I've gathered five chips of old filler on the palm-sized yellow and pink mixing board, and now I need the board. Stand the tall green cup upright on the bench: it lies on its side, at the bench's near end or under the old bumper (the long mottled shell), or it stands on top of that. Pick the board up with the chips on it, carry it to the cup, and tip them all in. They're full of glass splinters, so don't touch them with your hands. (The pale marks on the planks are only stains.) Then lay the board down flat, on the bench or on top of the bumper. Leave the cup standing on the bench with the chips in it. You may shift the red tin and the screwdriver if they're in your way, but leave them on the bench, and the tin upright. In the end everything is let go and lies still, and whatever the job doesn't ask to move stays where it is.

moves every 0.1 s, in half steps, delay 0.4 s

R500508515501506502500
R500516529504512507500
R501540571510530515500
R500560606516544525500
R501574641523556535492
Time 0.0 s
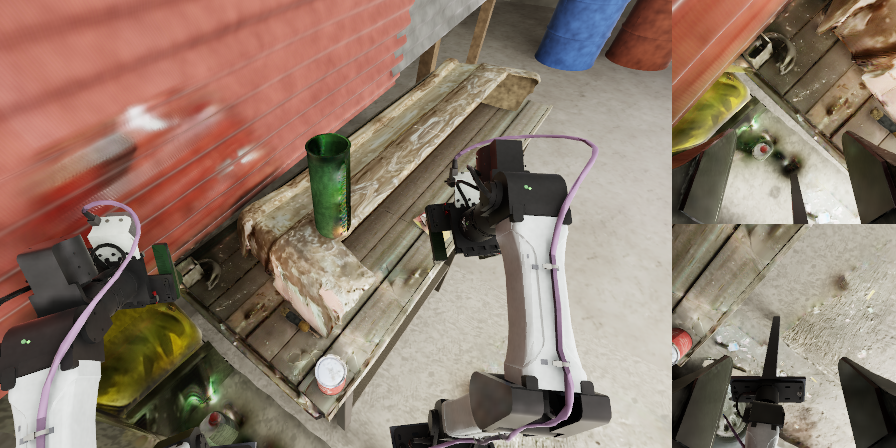C549 R556630340496589545600500509087 L410629329493555583600500509087

R503574663531564540492
R503566671540566544477
R500556672546564546482
R501550670547560548472
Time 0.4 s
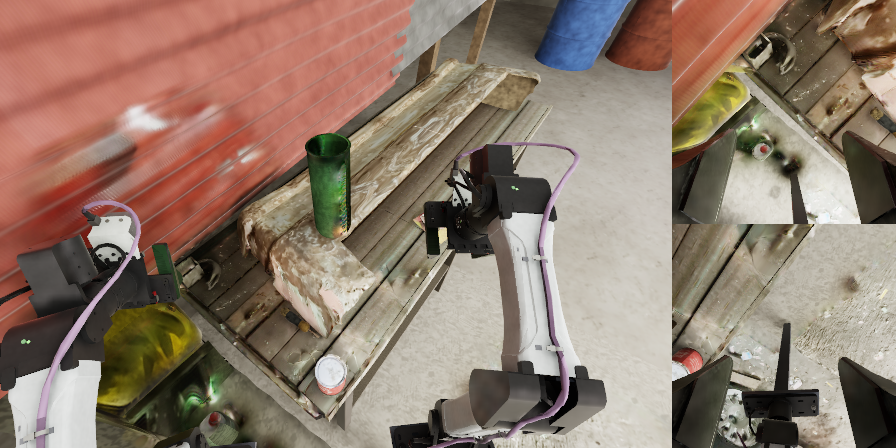C549 R556638348496589546600506497086 L410629329493555583600500509087

R501546670549556549482
R501546670551552549471
R502544666553548550481
R502540665558544547472
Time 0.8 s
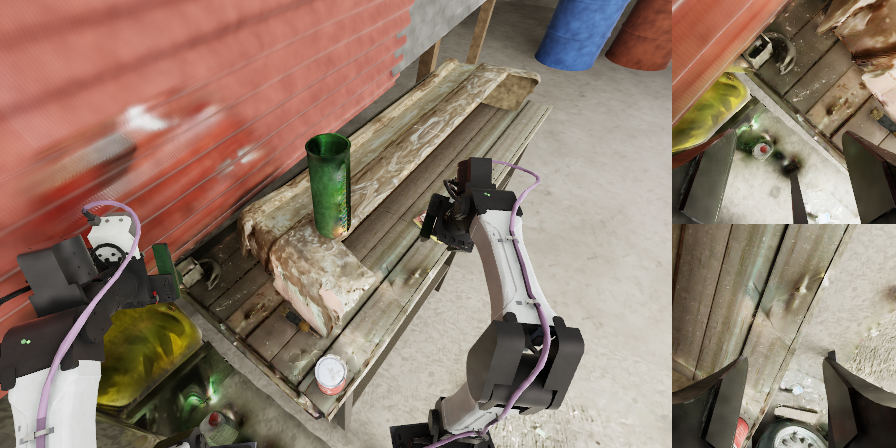C549 R556654369497583556592524469058 L410629329493555583600500509087

R505534663561542544483
R508528660567538537482
R508524660573536530492
R514526653575532498500
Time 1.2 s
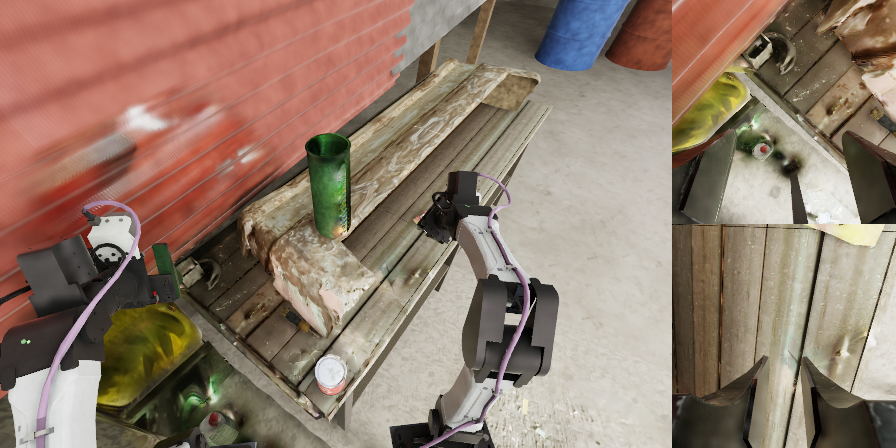C549 R556668391497572570574548453022 L410629329493555583600500509087

R513526649574528466500
R508516622556520430500
R511498603541516405500
R521464582527512393500
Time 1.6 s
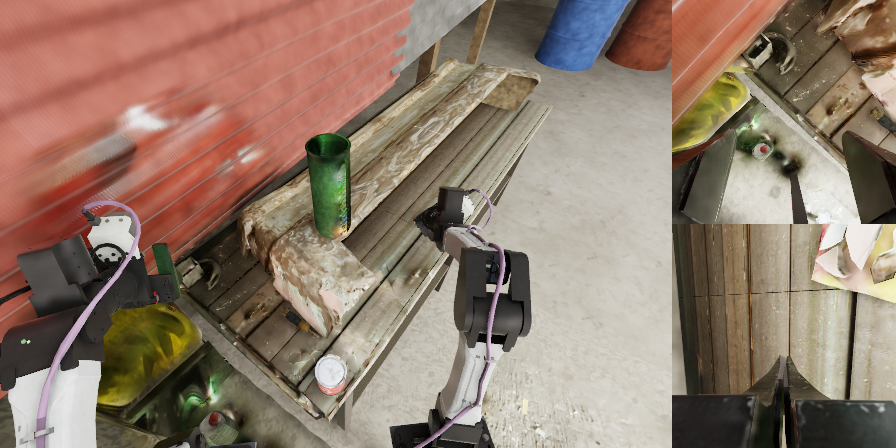C549 R558682412502554584557569455000 L410629329493555583600500509087

R528450566515512392500
R530458541507512413500
R528476526502512432500
R523486515501510457500
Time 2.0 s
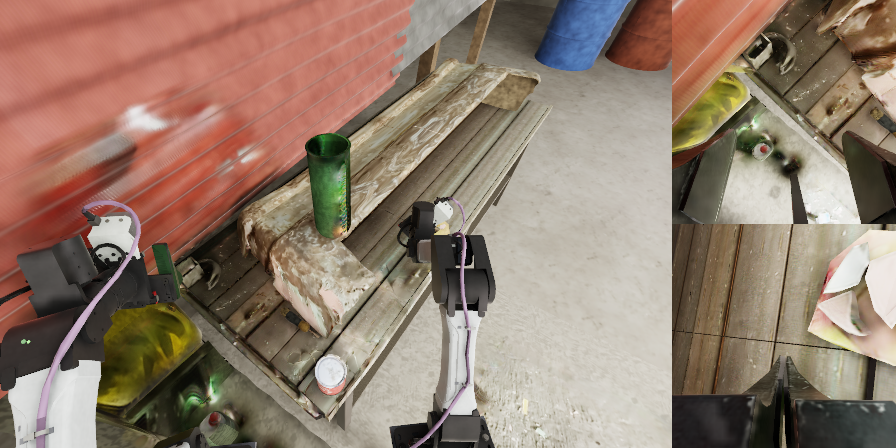C549 R556697426519537591574556462000 L410629329493555583600500509087

R516486511503508474500
R508480510506506485500
R503476513509504490500
R498476514510502494500
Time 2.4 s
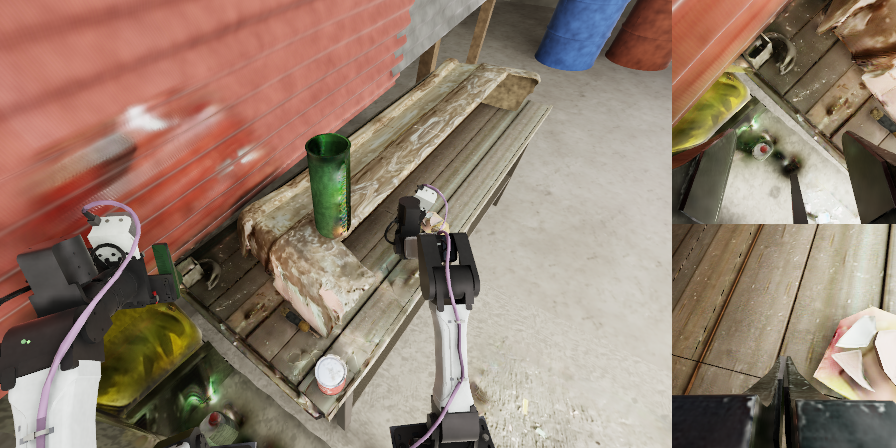C549 R558694432532526591589523462000 L410629329493555583600500509087

R496476515512502495500
R496482513509502496500
R498492508
hold
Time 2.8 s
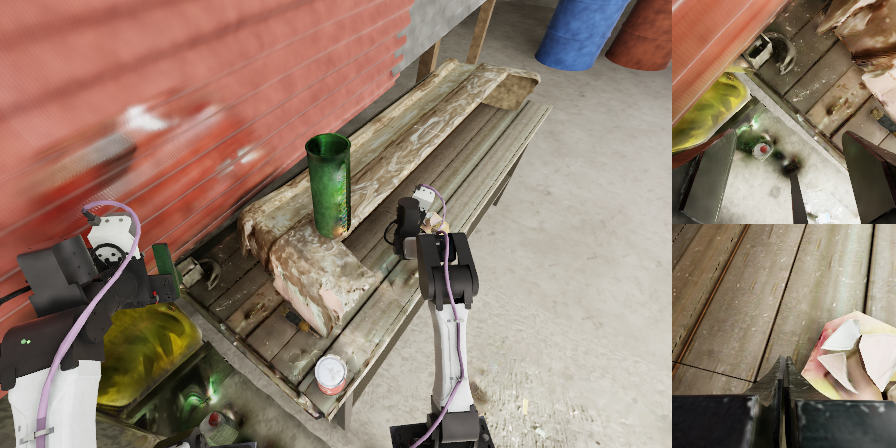C549 R560695432536525590590516460000 L410629329493555583600500509087

hold
hold
hold
R500506500
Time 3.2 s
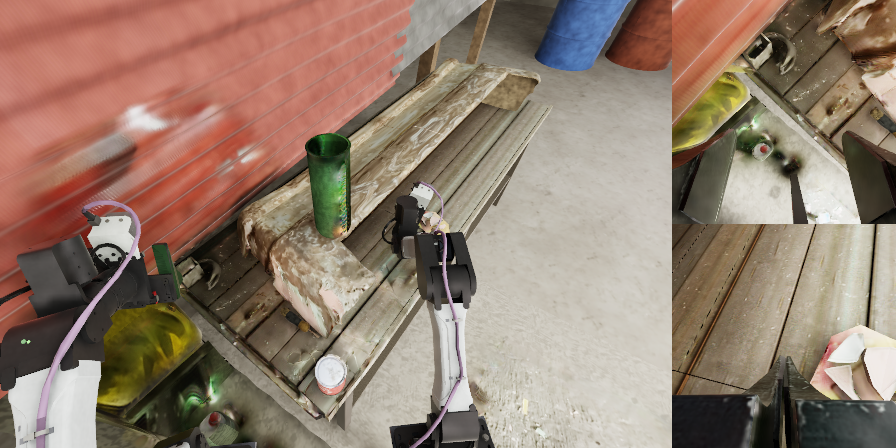C549 R559692434537520591590516460000 L410629329493555583600500509087

R499512502
R499526502496500501500
R499536502
R500538500494502500500
R501536496494502500500
R501530496494500500500
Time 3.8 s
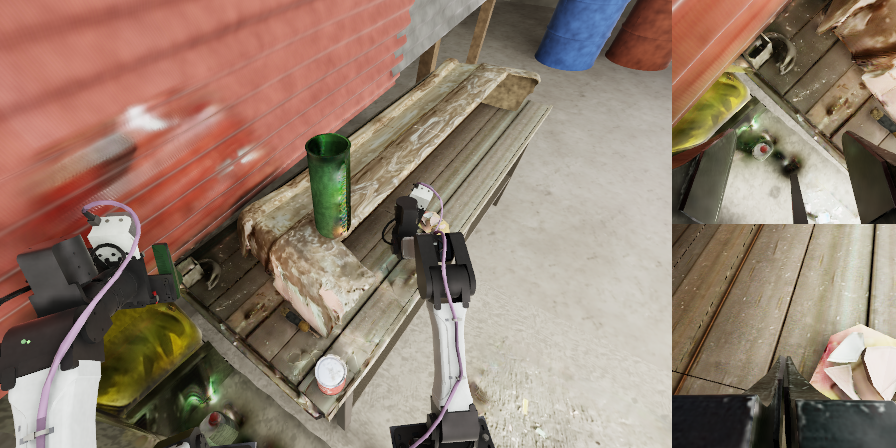C549 R559693434537520591590515460000 L410629329493555583600500509087

R499526496
R499522498496500501500
R499518498
R499514498
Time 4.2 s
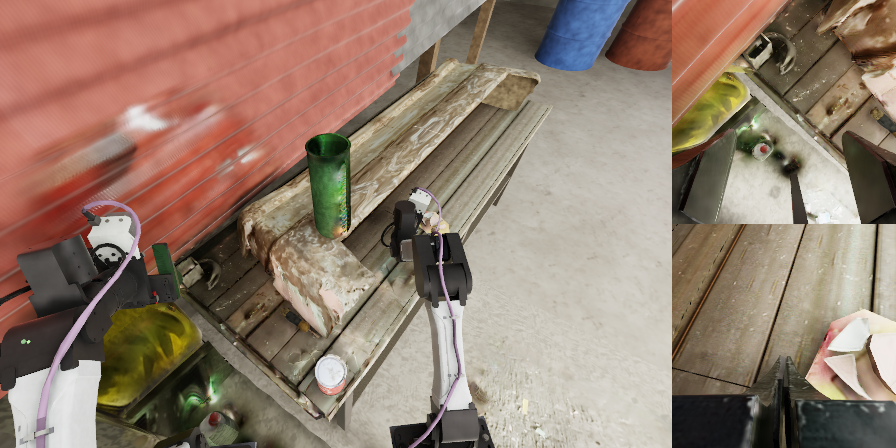C549 R560699434538523590590514459000 L410629329493555583600500509087

R499514496
R497514495
R499514496
R499516496
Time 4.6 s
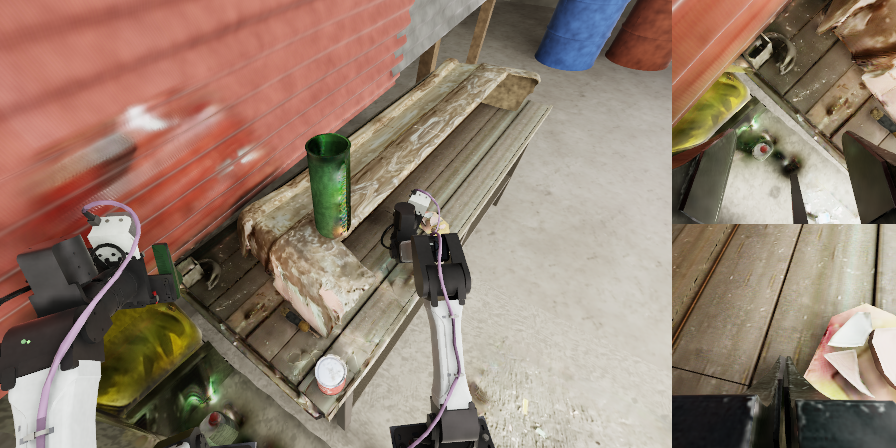C549 R560701434538523590590514458000 L410629329493555583600500509087

R497514495
R497514495
R499514496
R499514496
R499514496
R499514496
R499514496
R499512496
R499512496
R499512496
R499512496
R499512496
R499512496
R499512496
R501510496
R503510497
R511506497496502501500
R518504497
R526504495498504501500
R535504495498506501500
R539504494498506501500
R547504494496508501500
R556504493496510501500
R562504492496510499500
R571504490496512499500
R574504489496512499500
R572504489496512499500
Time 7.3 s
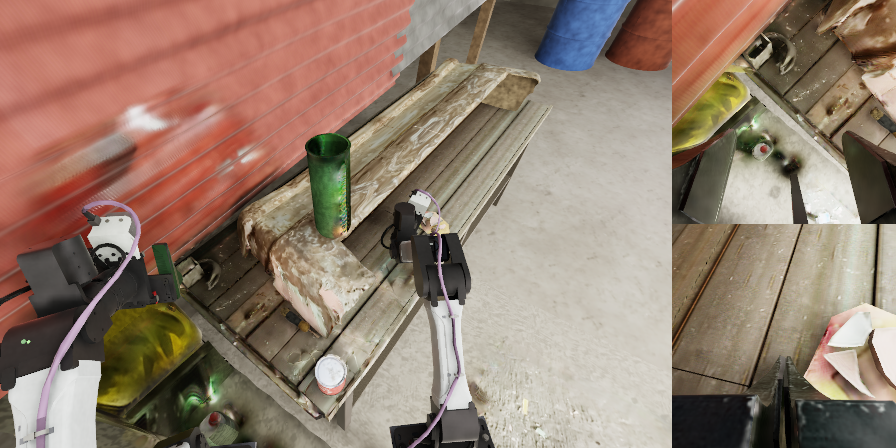C549 R560701434538523590590514458000 L410629329493555583600500509087

R570504488495512496500
R570504488495512496500
R570504486495512496500
R570504486495514496500
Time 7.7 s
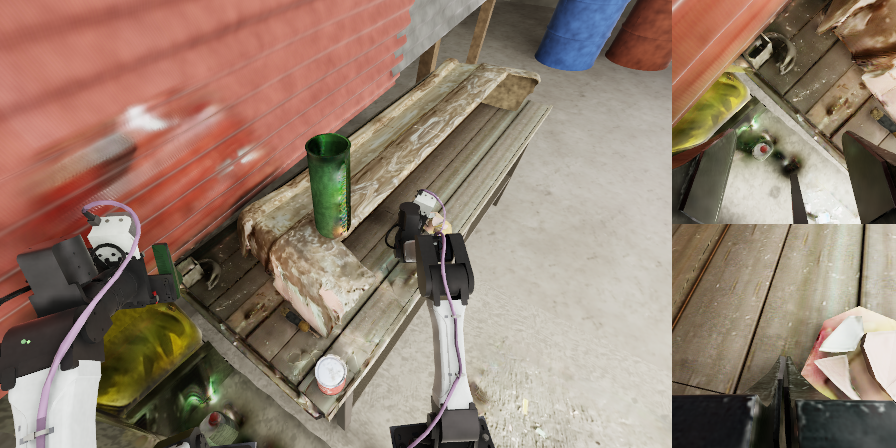C549 R564701434540523589588516456000 L410629329493555583600500509087

R571506484495514496500
R562504486493512496500
R558504487493512496500
R554504486493510496500
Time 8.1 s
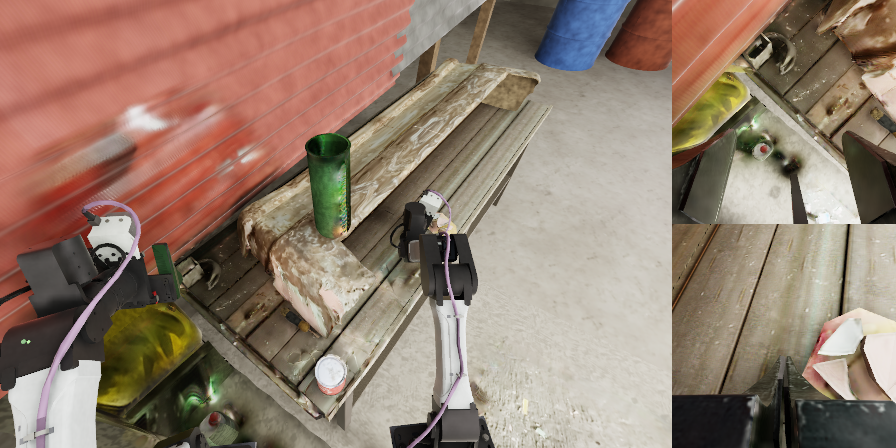C549 R568701434542523588587517454000 L410629329493555583600500509087

R551504487493510496500
R549504487493510496500
R549504487493510496500
R549504487493510496500
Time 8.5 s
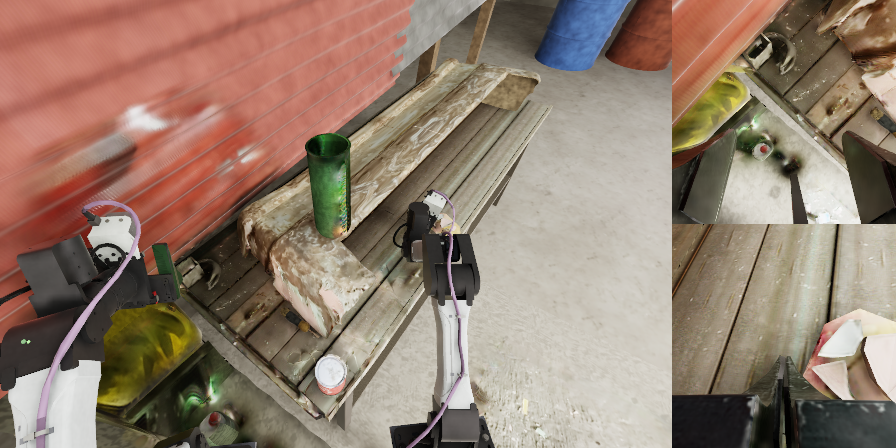C549 R571701433543523587587517453000 L410629329493555583600500509087

R549504487493510496500
R545504487493510496500
R532502490495508495500
R515502492495504496500
R504502495
R502502494
R502502494
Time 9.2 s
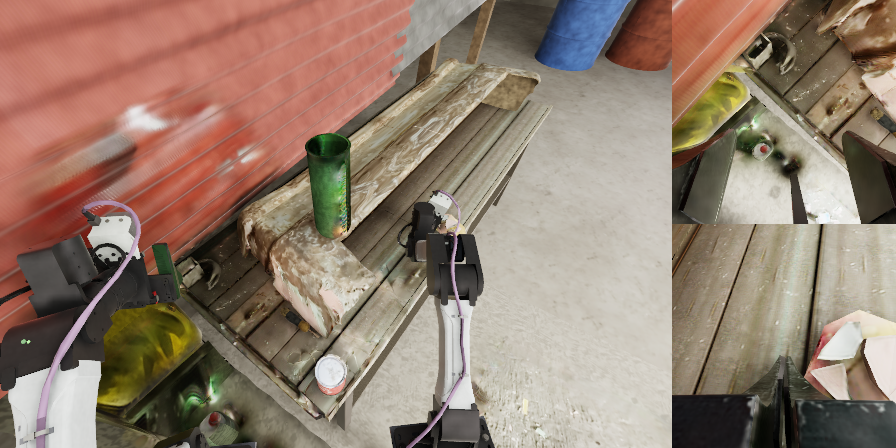C549 R576701433545523586585517451000 L410629329493555583600500509087

R502502494
R502504494
R502504494
R501502496
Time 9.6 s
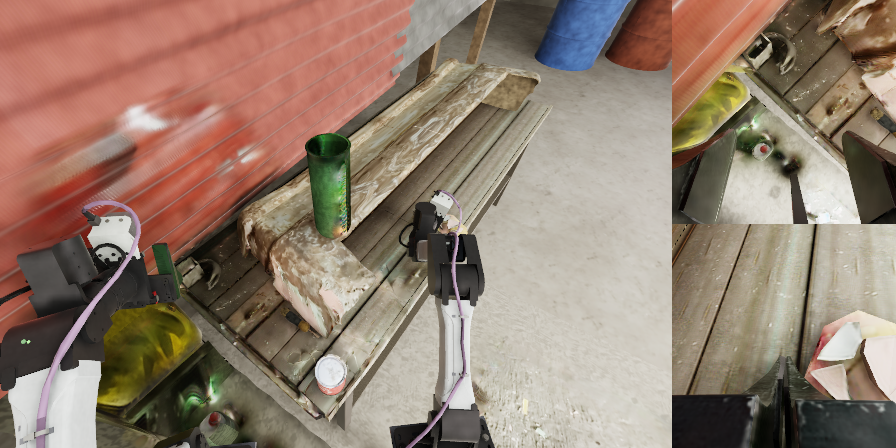C549 R577701433546523586585516450000 L410629329493555583600500509087

R501504496
R501504496
R501502496
R499504496
R499504498
hold
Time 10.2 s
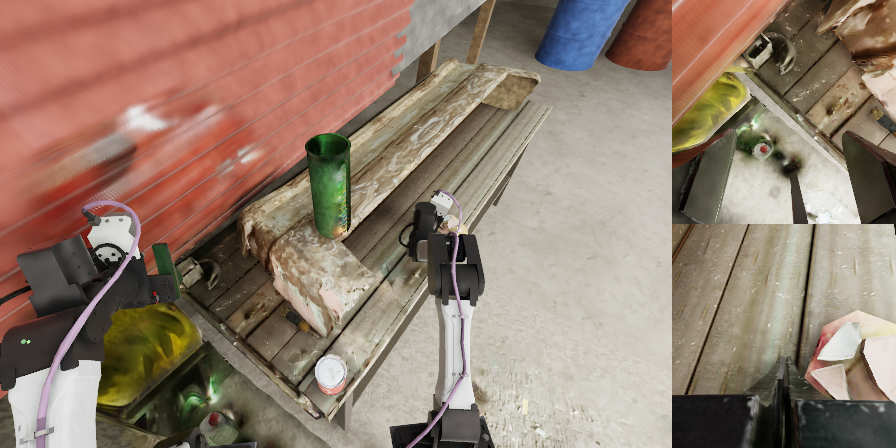C549 R577701432546523585585515450000 L410629329493555583600500509087

hold
hold
R494502500
R492502500
